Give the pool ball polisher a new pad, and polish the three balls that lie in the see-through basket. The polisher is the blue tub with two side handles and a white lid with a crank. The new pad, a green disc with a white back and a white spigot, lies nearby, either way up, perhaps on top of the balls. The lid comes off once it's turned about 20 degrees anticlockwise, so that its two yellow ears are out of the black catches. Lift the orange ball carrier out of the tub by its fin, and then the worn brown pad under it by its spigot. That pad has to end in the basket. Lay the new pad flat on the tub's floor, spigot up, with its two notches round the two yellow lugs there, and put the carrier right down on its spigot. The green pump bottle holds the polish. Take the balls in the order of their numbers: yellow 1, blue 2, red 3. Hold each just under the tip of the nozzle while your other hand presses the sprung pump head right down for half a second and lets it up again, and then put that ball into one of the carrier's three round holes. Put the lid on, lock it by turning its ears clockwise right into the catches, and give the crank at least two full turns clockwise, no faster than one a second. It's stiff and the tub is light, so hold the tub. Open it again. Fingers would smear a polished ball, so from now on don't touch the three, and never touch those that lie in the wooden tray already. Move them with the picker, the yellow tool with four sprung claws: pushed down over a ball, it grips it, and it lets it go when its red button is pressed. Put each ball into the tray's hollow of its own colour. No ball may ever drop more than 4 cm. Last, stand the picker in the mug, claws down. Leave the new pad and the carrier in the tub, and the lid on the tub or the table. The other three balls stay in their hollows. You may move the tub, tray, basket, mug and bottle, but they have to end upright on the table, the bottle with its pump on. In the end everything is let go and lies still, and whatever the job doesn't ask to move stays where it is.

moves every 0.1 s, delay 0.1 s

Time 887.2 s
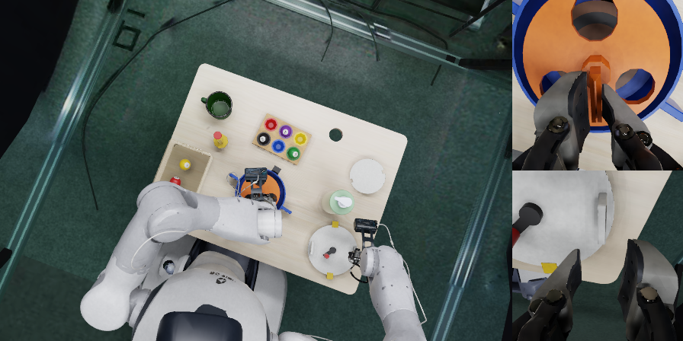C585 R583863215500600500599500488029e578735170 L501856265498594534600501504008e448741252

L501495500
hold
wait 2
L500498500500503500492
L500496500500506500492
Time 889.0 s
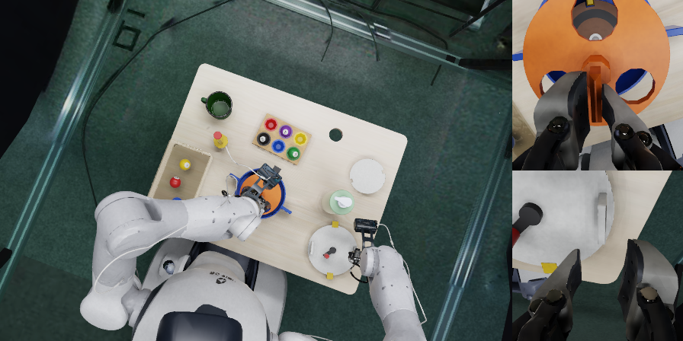C585 R583863215500600500599500488029e578735170 L500837264523594525574500433008e431721246

L491486501501519500492
L491486501500519500493
L488487500500519500492
L487488500500519500492
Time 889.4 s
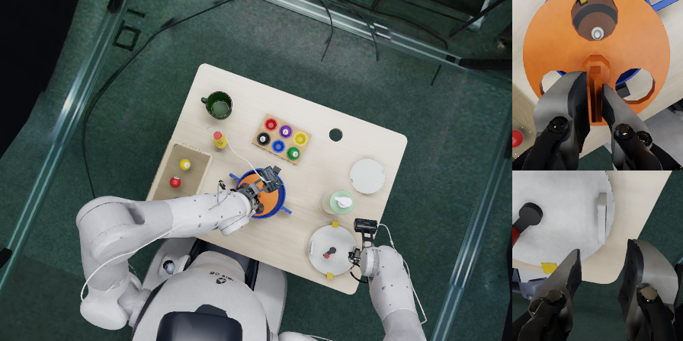C585 R583863215500600500599500488029e578735170 L497832263529594518552500415008e424716243

L484491498500518500492
L482493498500518500492e475498502
L476498496500519500492e473500504
L473502494500518500492
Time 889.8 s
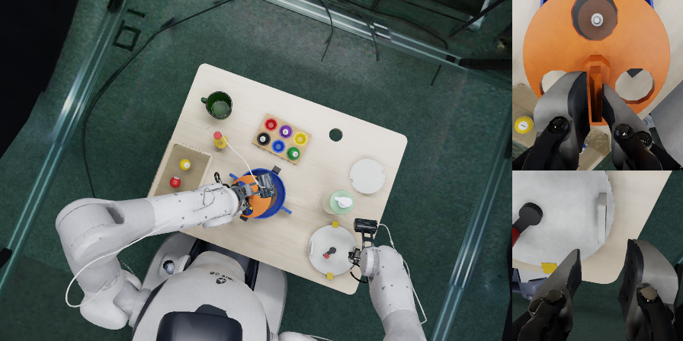C585 R583863215500600500599500488029e578735170 L491829262533594509525501403008e416714242

L470510491500515500492
L470516490499512500493
L474516491499509500492
L477519492499505500493
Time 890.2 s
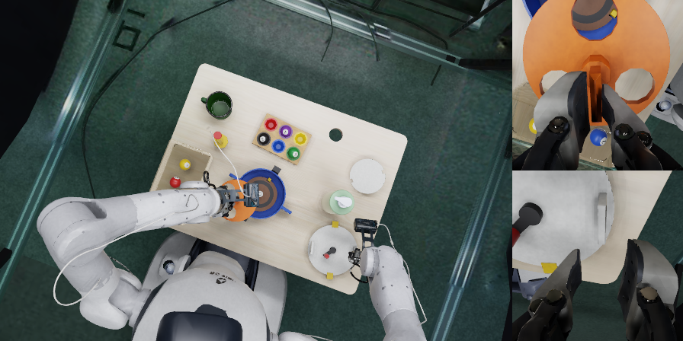C585 R583863215500600500599500488029e578735170 L480832259534594502504501400008e408715243

L476524490
L474528488499501501492e490513514
L483519491e492510511
L487521492498497500492
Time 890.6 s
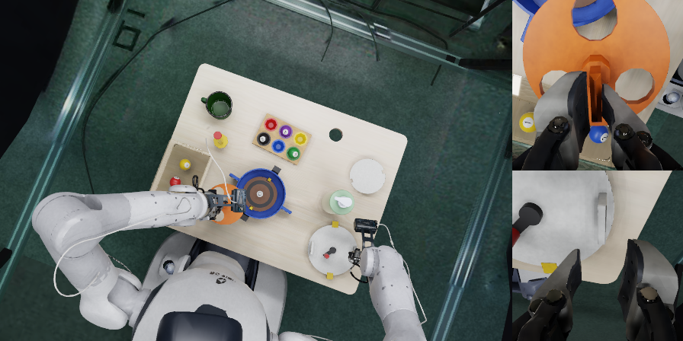C585 R583863215500600500599500488029e578735170 L471841256533594501500501400008e405718247

L486527493500494499492
L480534489499493500492
L486523491498496500492
R499494502501500500500 L490524493498493501492
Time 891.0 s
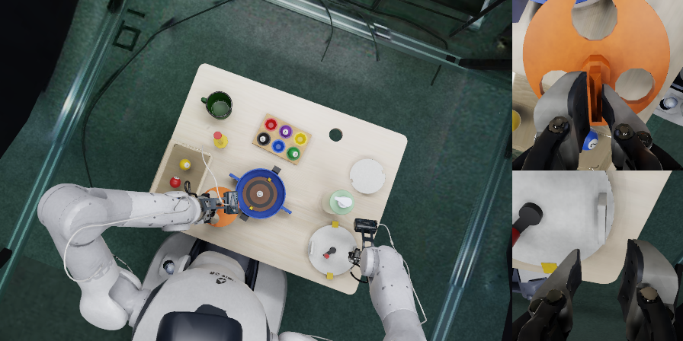C585 R583863215500600500599500488029e578735170 L465851253534594504507501400008e405723252

R499488503502500499500 L492530495499489500492
R498487503 L490533491499489500492e502532524
R495479506503500500500 L492531492499491501492e500532521
R493470510505500500500 L496528493498491500492
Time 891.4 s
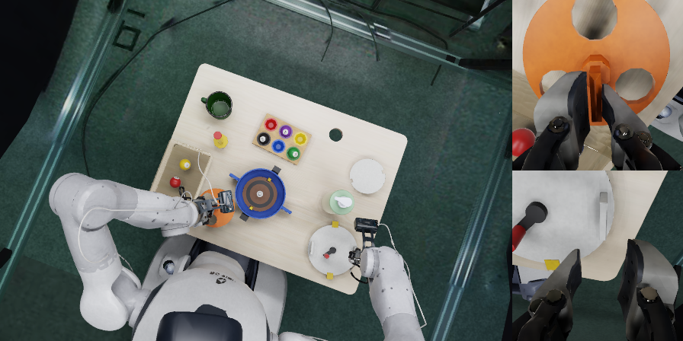C585 R583858217500600502599500488029e576733167 L462862253533594509521502402008e407732259

R494468512505499500500 L499525496498492499492
R492469513504499500500 L500519497499496500492
R489468516504500499500 L501514499500498500492
R486466520505499499500e493493485 L502512499
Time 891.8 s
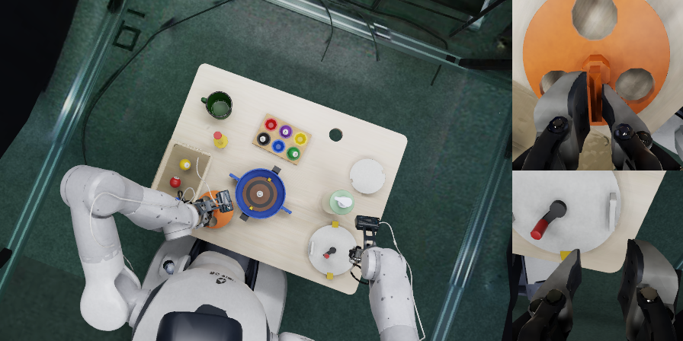C585 R580847221500600507599501488029e572728162 L461870251532594511529501404008e408741264

R491478514503499500500e498498488 L500509499
R488480515503499500500 L501505499
R485476518503500500500 L501504500
R482470523504499499500 L501504500
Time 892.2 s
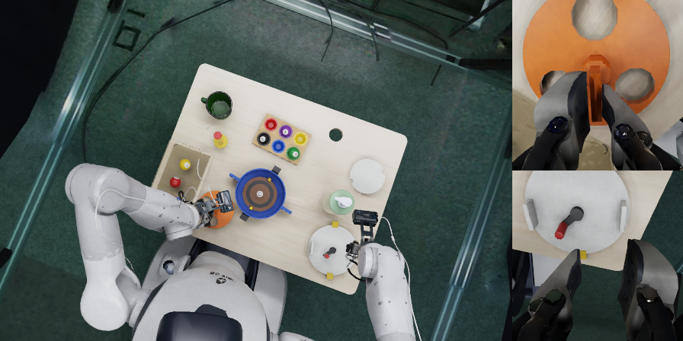C585 R577839225501600510599501488029e570726158 L461873251532594511530501405008e409744266

R489481516503499499500 L501503499
R487483516503499499500 L501501500500500500527
R481480519503500500500 L501501500500500499527
R477475524504499500500e496497502 L501500500500500499522
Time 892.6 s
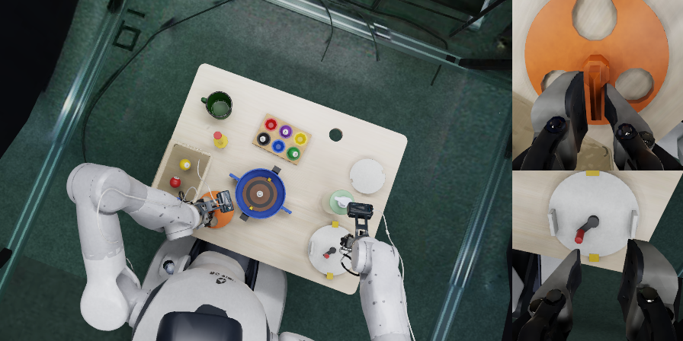C585 R570830232501599514599500488029e567723158 L461874251532594511530501405020e409745266

R486484516503499500500e499500500 L500501499499500500506e507497499
R483487516503499500505 L499499499e507495498
R476487519503500500505 L500496501
R471484524503499499500 L500495501
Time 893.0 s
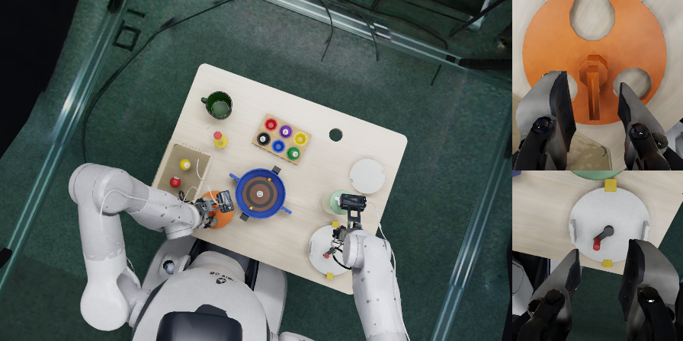C585 R563823239501598517599501488032e565722160 L461873251532594510530500405034e411744265

R482490516 L500497500
R480494515502499500500e499500510 L500493500
R473495518502500500500 L500487500
R466494522503499500500 L500484500
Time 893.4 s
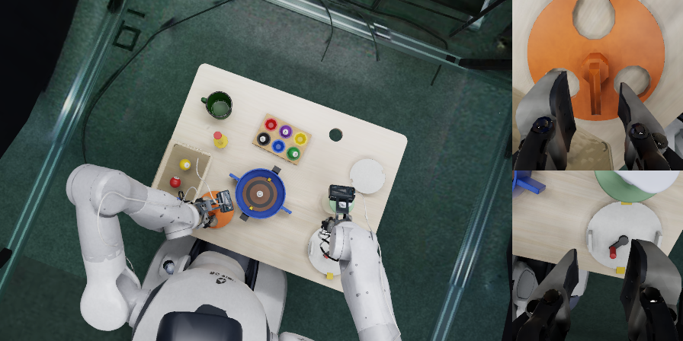C585 R555820246502598520599500488034e563721164 L461871251532594510530500405034e410742264

R479496514 L501489500
R479501513 L501488500
R472504516502500500500 L501483500
R465505519503499500500 L502479500
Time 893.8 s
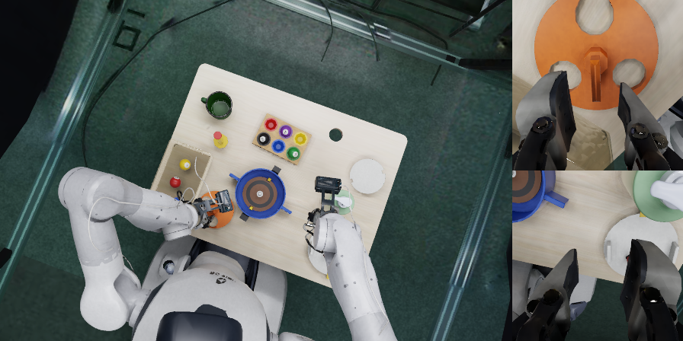C585 R545819252502597522599501487034e560720170 L460866251532594510530500405034e408737262

R477503511e499503514 L502486500
R478507510501500500500e500505517 L502491500
R472512513 L501492500
R465515514502499500500 L501491500
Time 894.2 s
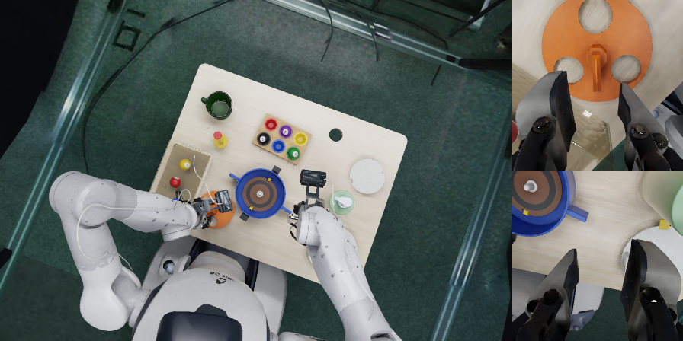C585 R536822257503597525599500487034e558721178 L461861251532594510530500405034e405732259

R478509509 L501494500
R479512506 L500495501500501500500
R475518509501501500500 L499495502500503500500
R469523510 L499495503501504499500
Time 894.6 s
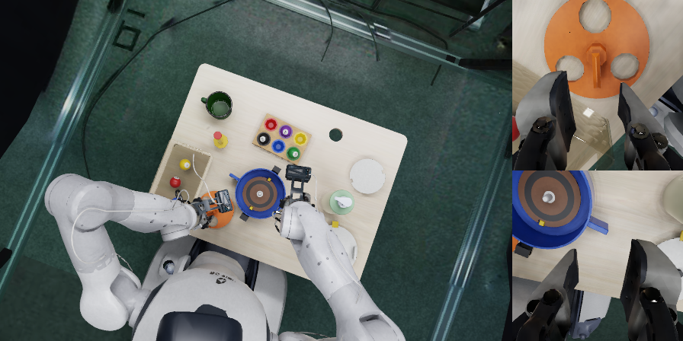C585 R526827261503596527599500486034e555722186 L461858251532594509529500404034e404730258

R479514506 L499497503
R481516504501499500500 L497494505500504500500
R478522507502500500500e497514523 L496490509500507500500
R472528505501500500500e493518529 L495488515501508500500
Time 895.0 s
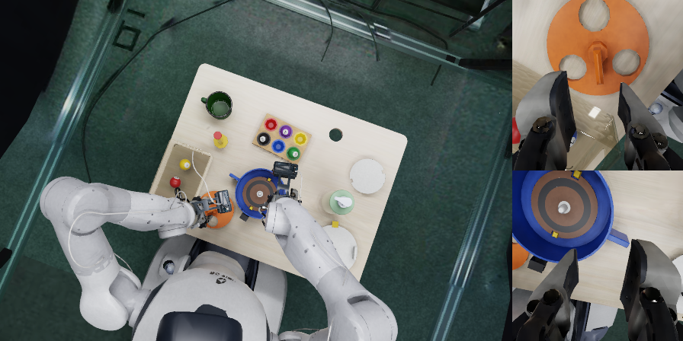C585 R518834264504596528599500486034e552726195 L460856252533594507522500402034e403728256

R480518503 L496492511501505500500e489495494
R483519502 L494491514501505500500e487495493
R483525505501501500500 L493488516500507500500
R479532503 L491486523501508500500
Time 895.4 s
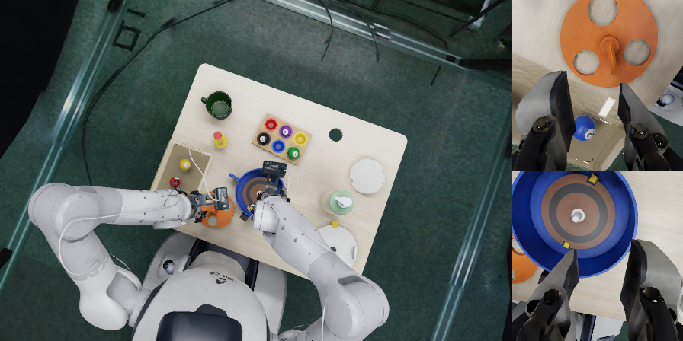C585 R511843266505595530599500485034e549731203 L458852256534594504512500401034e399724252

R485521501 L494491517501505500500
R489519500500500501500 L494492516501503500500
R491519502e489509512 L494492514500505500500
R491521499500501500500e487509513 L493491517501504500500
